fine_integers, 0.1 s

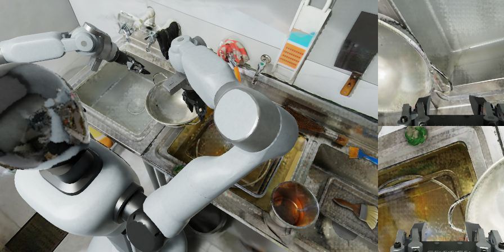R 403 -93 368, 6 -10 -99, 34 94 -7, 56. L 504 234 344, 55 -31 -78, 38 92 -11, 56. Camera -53 -355 1132, 45 29 -85, 54 -84 -1
40256,-9332,36764,5187,30227,-1327,5553,50445,23408,34372,4387,24456,-2987,5589

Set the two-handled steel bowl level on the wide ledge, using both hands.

40427,-8925,39698,5177,30160,-1171,7156,48918,23779,36414,4380,24420,-2993,7120
